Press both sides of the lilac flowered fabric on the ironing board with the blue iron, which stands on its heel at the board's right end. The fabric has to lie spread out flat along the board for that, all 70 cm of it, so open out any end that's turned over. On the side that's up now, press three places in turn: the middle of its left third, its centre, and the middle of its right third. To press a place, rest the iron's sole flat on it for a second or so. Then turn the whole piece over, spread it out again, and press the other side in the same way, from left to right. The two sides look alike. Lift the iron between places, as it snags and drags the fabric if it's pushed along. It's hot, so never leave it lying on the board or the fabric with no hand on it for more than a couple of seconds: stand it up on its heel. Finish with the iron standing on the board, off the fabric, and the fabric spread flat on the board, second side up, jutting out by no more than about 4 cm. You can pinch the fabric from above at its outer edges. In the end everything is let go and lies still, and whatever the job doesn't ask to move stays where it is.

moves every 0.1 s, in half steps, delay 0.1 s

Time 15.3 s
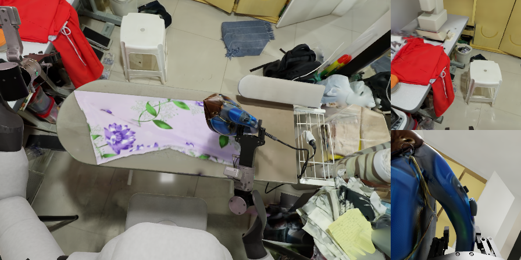C570 R557659324499457590579444474041e584695190 L398677380489562578599500514032e397672260

R359474519508478465490e494524559
R361476519508478465490
R359480519508478463490
R357482517508478461490
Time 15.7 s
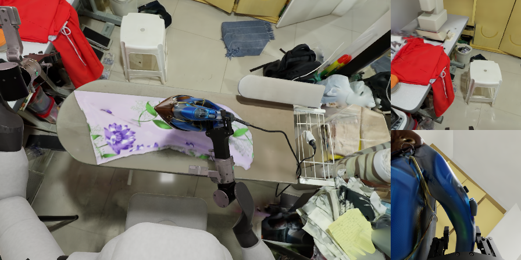C570 R529660329473460588563424485041e584698202 L398677380489562578599500514032e397672260

R357486515506478462490
R357488515506478462490
R357486515506478462490
R357486515508478461490
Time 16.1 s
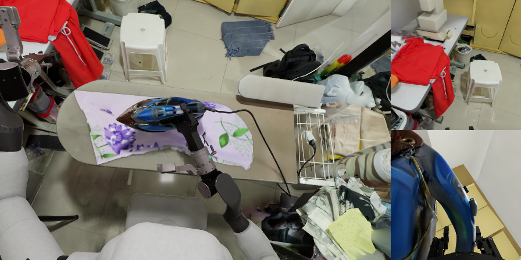C570 R500664333450475583537407494041e582700219 L398677380489562578599500514032e397672260

R357482515508478461490
R357484517506478462490
R357480517508478461490e437482610
R355480515508478461490e431470613
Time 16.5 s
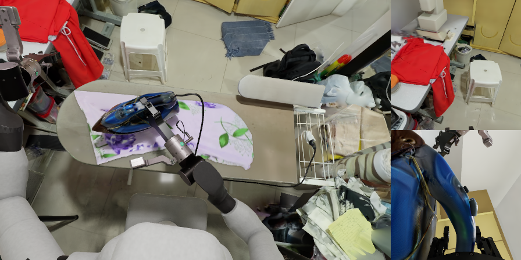C570 R472669337432495574506400499041e573698239 L398677380489562578599500514032e397672260

R357480515508478463490
R361478513508478463490
R392484511506484474490
R422490507507488484490e466454564
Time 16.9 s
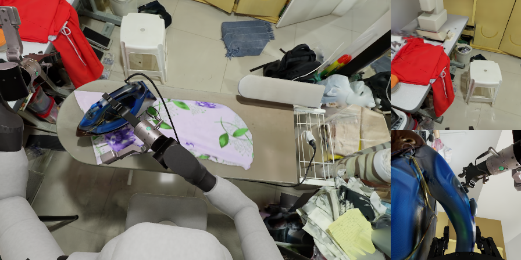C570 R447672340424514564480402498041e562691256 L398677380489562578599500514032e397672260

R458506503506494494490e494470538
R482510501506498500490
R494496498506498504490
R496486498
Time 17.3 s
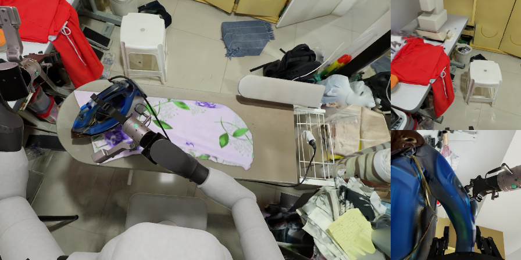C570 R442677341424517562475403497041e560687262 L398677380489562578599500514032e397672260

R494478496504498504490
R494478496
R494478496
R494478496
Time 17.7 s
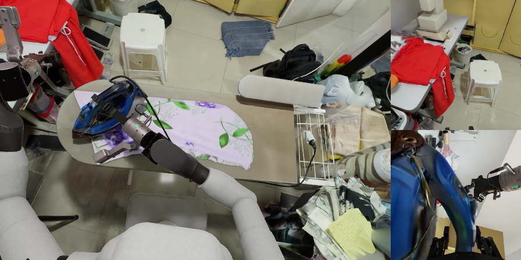C570 R442677341423517562476403496041e560687262 L398677380489562578599500514032e397672260

R496482496
R498490498
R500496502
hold
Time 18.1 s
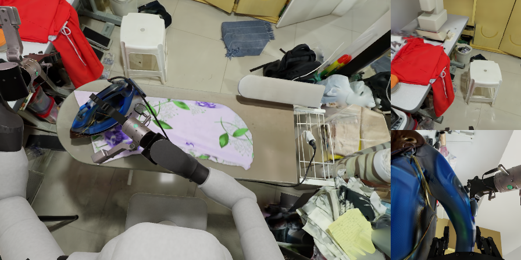C570 R442675340423515562477403495040e560687262 L398677380489562578599500514032e397672260

hold
hold
hold
R498510498498496502490
R498518498494492504490
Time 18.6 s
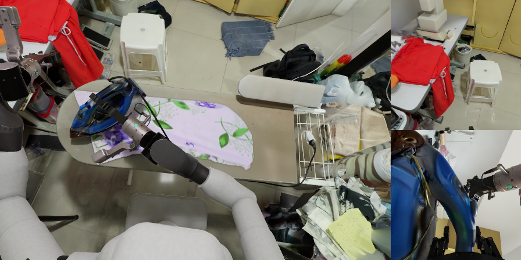C570 R441674340422514561478403494040e560687262 L398677380489562578599500514032e397672260

R500538498490486507490
R502554500488484507490e524494504
R506552502492490504490e522492507
R506542504
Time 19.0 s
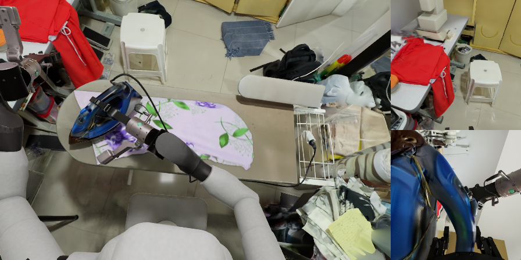C570 R441682339416513552483401498040e562687262 L398677380489562578599500514032e397672260

R502530502
R500530498
R500522498
R500514496e506496504
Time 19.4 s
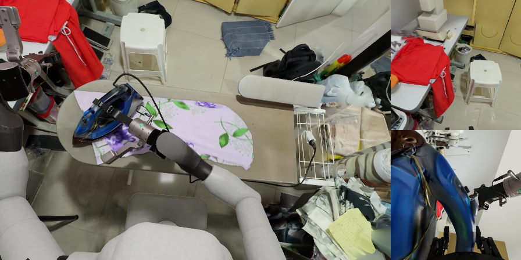C570 R441684340415512552484401497041e563686263 L398677380489562578599500514032e397672260

R500514496e506496506
R502516496
R504514498
R504514498
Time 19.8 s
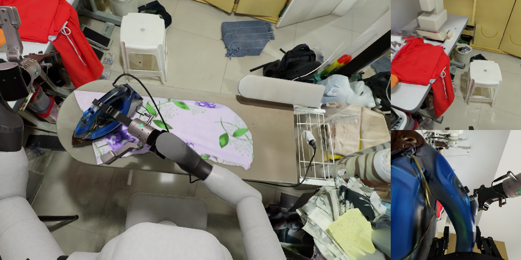C570 R441685340415512552484401497041e563686263 L398677380489562578599500514032e397672260

R502514498
R502512500
R502512500
R502510500
R502510500
R502510500
R502508500
R502508500
R502508500
R502508500
R502506500
R502506500
R502494500
R502480500
R506448502
R510416505
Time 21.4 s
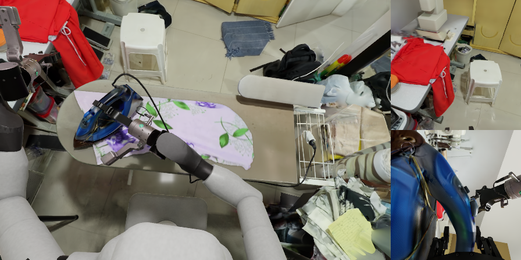C570 R441685339416517551481402501041e566685264 L398677380489562578599500514032e397672260

R538410506504500506490e537478518
R564416504506500508490e559482506
R601448508506500504490
R621460506506500506490
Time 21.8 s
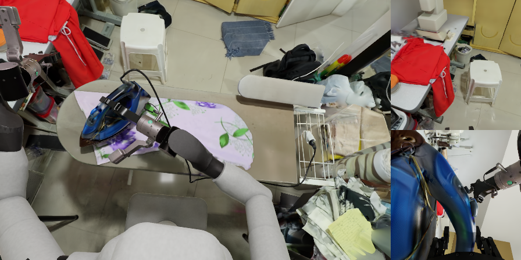C570 R454677339415518550480402502041e576683263 L398677380489562578599500514032e397672260

R632464504506502508490
R634466504506502508490
R630466502508502505490
R630466504508502505490e576488441
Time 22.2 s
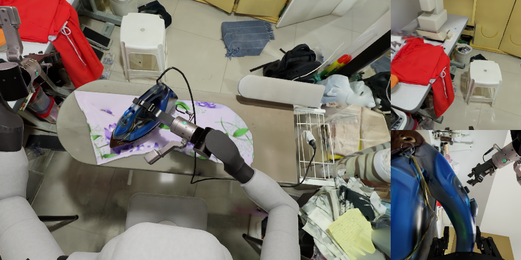C570 R480677339416517551481402501041e594681254 L398677380489562578599500514032e397672260

R604472503506500506490e557492448
R582478505506502506490
R544502501506500506490
R518522503506500506490
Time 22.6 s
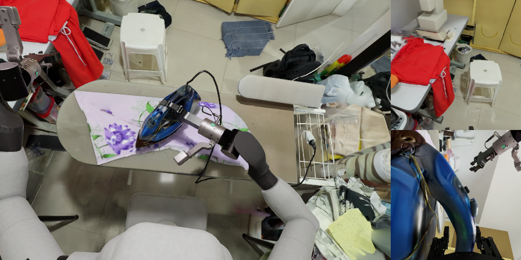C570 R498679339416516552481402500041e604679246 L398677380489562578599500514032e397672260

R502526502
R498516500
R494500500504500506490
R494508500
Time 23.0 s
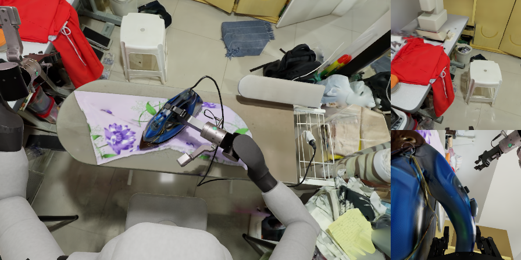C570 R499685339416514552483402499041e604680243 L398677380489562578599500514032e397672260

R494506500
R496504500
R496504498
R496504498
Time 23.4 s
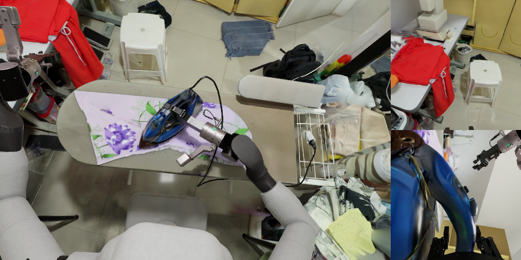C570 R498685339416513552484401498041e604681243 L398677380489562578599500514032e397672260

R496504498
R498504498
R498504498
R498504498
R498504498
R498504498
R498504498
R498504498
R498504498
R498504498
R498504498
R498504498
R498504498
R498504498
R498488498
R498474498
R504444498
R510412499
R544410501508508503490
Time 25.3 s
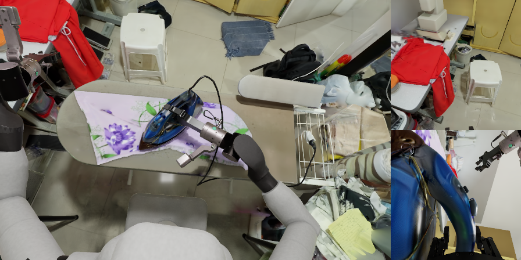C570 R499683338416518551481402503041e607679242 L398677380489562578599500514032e397672260

R572418499510514507490
R608454493508520505490e552476429
R626466488508522505490e557468412
R635468487508524505490
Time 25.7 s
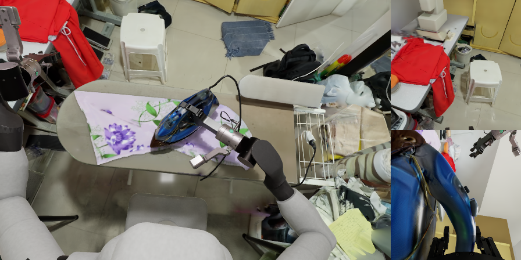C570 R518676337423515561483401503040e616672232 L398677380489562578599500514032e397672260

R637470485508524503490
R635472483506522504490
R633474486506522504490
R608480489508520501490e531416444
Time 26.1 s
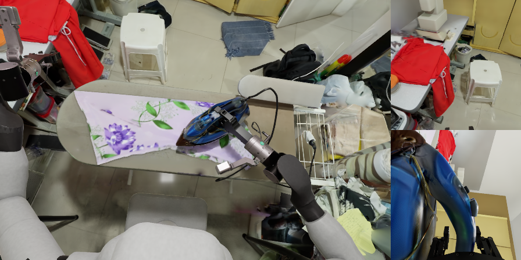C570 R546675333434513574486401505040e626658216 L398677380489562578599500514032e397672260

R584488491506514500490e520428463
R542510491506506502490
R520532499506502500490
R504530502504502504490
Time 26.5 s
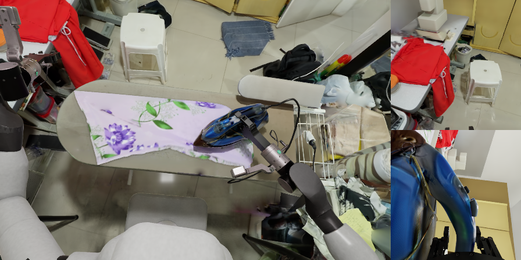C570 R558682331439514578484401505040e629650210 L398677380489562578599500514032e397672260

R498512506506500506490
R496498506508500505490
R496506504
R498502504
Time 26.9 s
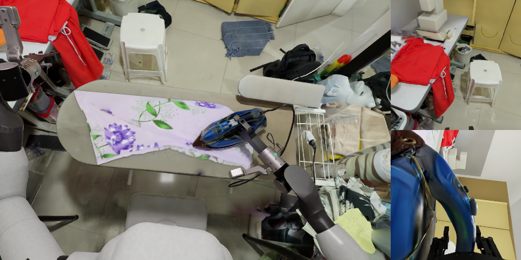C570 R558685332439510578487401502041e627655210 L398677380489562578599500514032e397672260

hold
hold
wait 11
R500486500502500502490
R500470500506500504490
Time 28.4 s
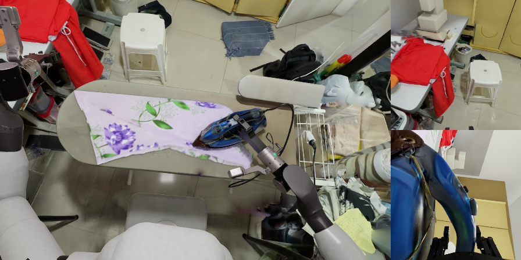C570 R558685332439510579487401502041e627656209 L398677380489562578599500514032e397672260

R504434498519502515490
R506400498534502528490
R532396492533512542490
R561418484523522551490e488516461
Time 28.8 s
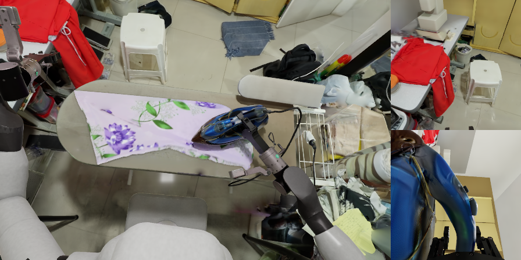C570 R560673331442488581504401489041e626657206 L398677380489562578599500514032e397672260

R581438475515528555490e485518449
R584436467516530559490
R588440466516530559490
R590444466516530561490
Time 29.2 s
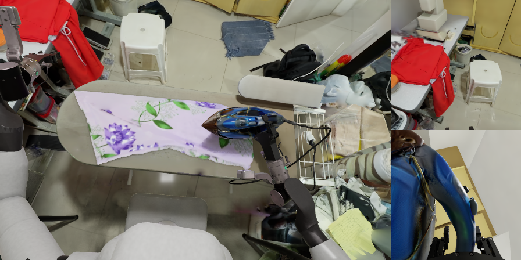C570 R578665326470465589538410478041e622662197 L398677380489562578599500514032e397672260

R590454468516530561490
R590458468518528559490
R590470470518528559490
R588476470520528559490e438564474
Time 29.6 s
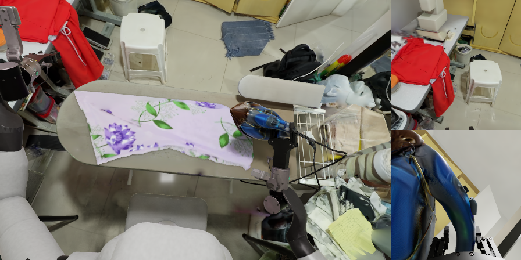C570 R597663321507455589565435461041e614671190 L398677380489562578599500514032e397672260

R587488475520528559490e433570482
R591492474522530561490
R593496474522530559490
R589502476522528557490
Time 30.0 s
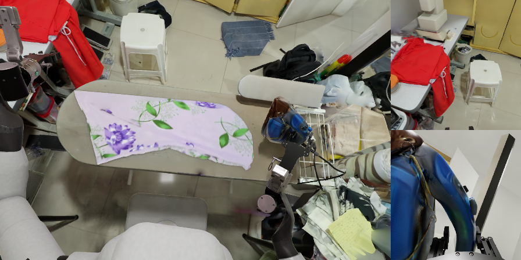C570 R615668316545459580576470442041e602683187 L398677380489562578599500514032e397672260

R585502479519528555490
R585500477519528553490
R559504482519522541490
R537508488518518531490e449538525
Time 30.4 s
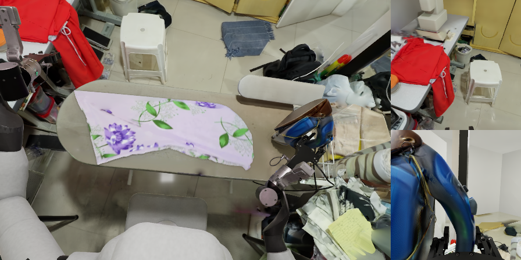C570 R630675312571475566568503427041e592691190 L398677380489562578599500514032e397672260

R516514495513512521490e455530521
R508512498511510513490
R504494500510504505490
R502480500508502499490
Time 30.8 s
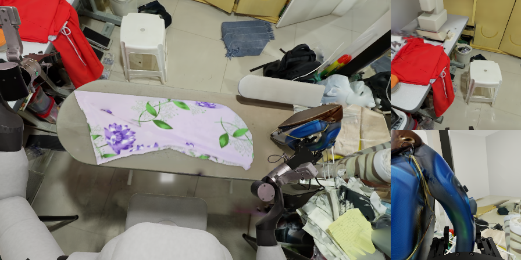C570 R632682312578483560563514423041e586695193 L398677380489562578599500514032e397672260

R502472498508500498490
R502472498506500498490
R502474498506500498490
R504472498508500498490
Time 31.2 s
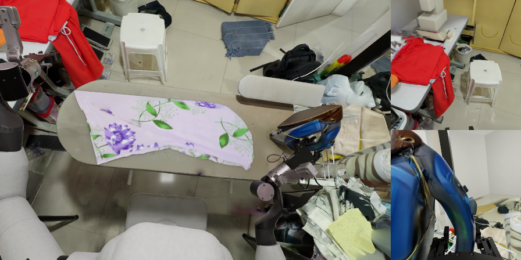C570 R632681312578482560563514423041e585695193 L398677380489562578599500514032e397672260

R504480498506500498490
R500486500
R498492502
R500494502
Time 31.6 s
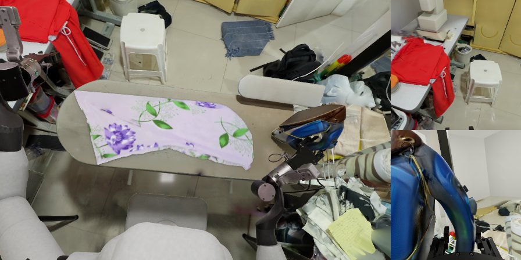C570 R632679312578480560563516424041e586695193 L398677380489562578599500514032e397672260

hold
hold
hold
hold
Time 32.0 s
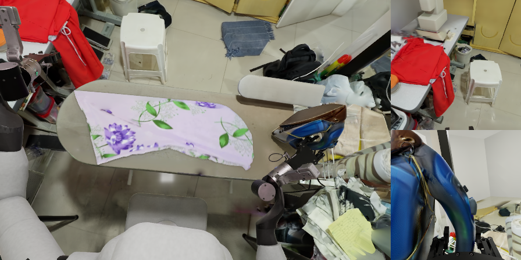C570 R632678312578480560563516424041e586695193 L398677380489562578599500514032e397672260

hold
hold
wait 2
R498514498
R498528496502500498490
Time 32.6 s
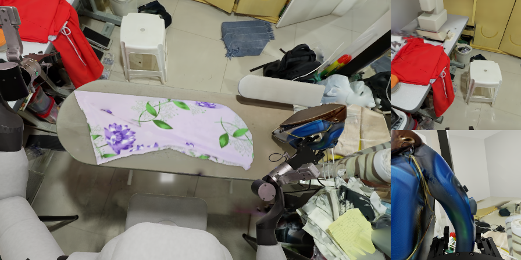C570 R632678312577479560563516424041e585696193 L398677380489562578599500514032e397672260

R498538496
R496544498
R496536498
R494530496
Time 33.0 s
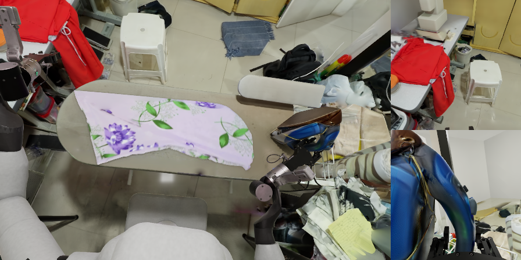C570 R632684311577478560563516424041e585696193 L398677380489562578599500514032e397672260

R496516496500500500514
R496508498500500500512
R498508498498500500511
R500524498494500502500
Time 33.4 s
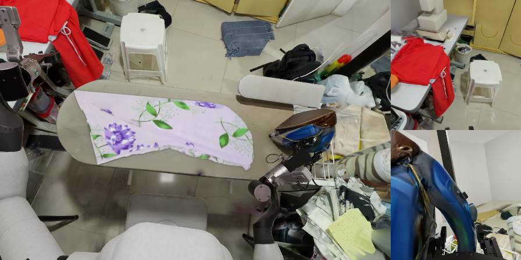C570 R632683311577475559564517425051e584696193 L398677380489562578599500514032e397672260

R500526498494500502500
R500528498492502502500
R500528498492502502500
R498522498
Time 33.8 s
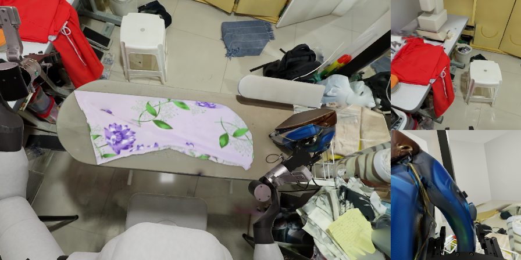C570 R632684311577476559563516424052e584696193 L398677380489562578599500514032e397672260

R500514498
R500508498
R500504498
hold
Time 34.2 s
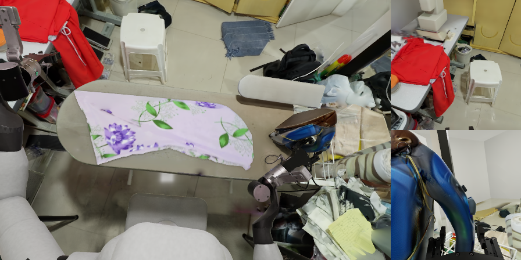C570 R632685311577477559563516424052e584696193 L398677380489562578599500514032e397672260

hold
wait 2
R487500491 L505508490498498496500
R477500483 L511516481494496494500
R448502463 L529536458485492485500
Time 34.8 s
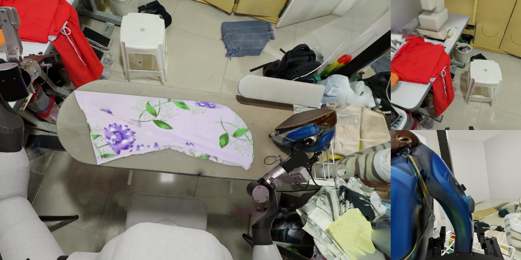C570 R629686309577478559563516424052e583695190 L398678379489563577599498515032e399674259

R427504448500498500500 L542548441479486477500e511522487
R412518469488482497478 L547562423472482476500
R410526496477468491478e498468438 L555570414470480472500
R407530518469456486485e523460446 L553568421472480472500e423446451
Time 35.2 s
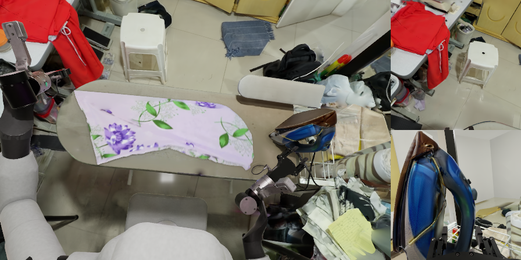C570 R613688304569480569572507431033e582691182 L410689364496578563594481529032e398675256

R408536528463450484500 L533564424473482482500e415422453
R406534534463446482500 L519546445479490491500
R406532536463446482500 L514530465488496495500
R408528540463448482500 L509514485496498496500e481474491
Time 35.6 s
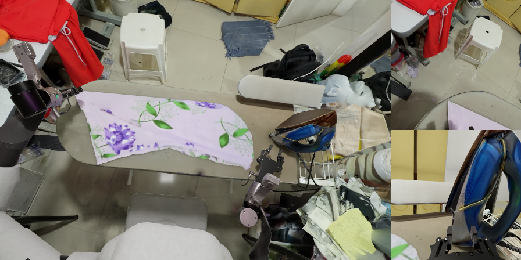C570 R594696311537496593591483463030e592683176 L415698353500586551589476540032e388667250

R412522542465448480500e565466520 L502506494e478466493
R421514547465448480500e567472538 L496500498
R429506551465448482500
R434494558467448480500 Le486472501
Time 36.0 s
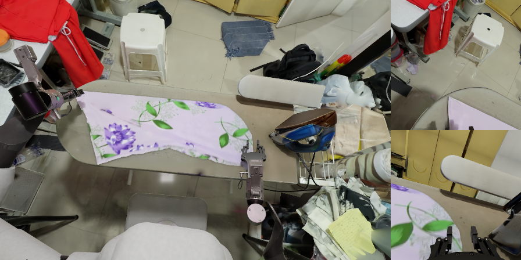C570 R576703319501523597594468506030e605676184 L415699352500586550588477540032e385663249

R440490562467450480500 Le484466499
R446482568467450480500 L496498498
R452480573465450478500
R461474579467452478500
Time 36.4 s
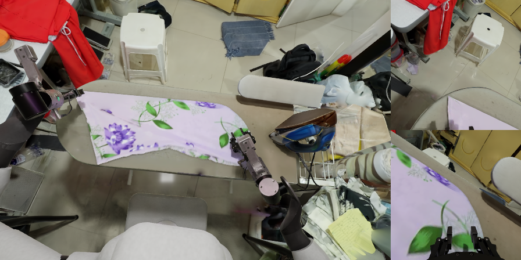C570 R563706330472552581579465550030e617672206 L415699352500586551589477540032e384659248

R463468582467452480500 Le488470501
R463468584465452480500 Le488468501
R459468589463450478500 L494500500
R454466591461446478500e443436702
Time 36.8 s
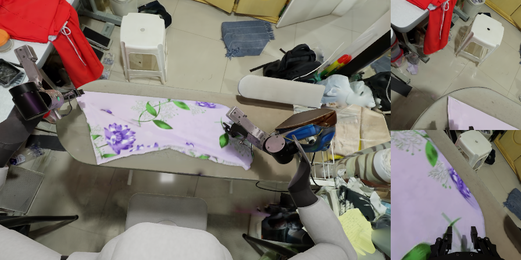C570 R555705342457574552554474580030e617665238 L415699352500586551589477540032e383657248

R454464593458444477500e415412706
R457464589463450478500e395398685
R463466580469458480500 Le492478501
R477474556481474485500 Le492478501
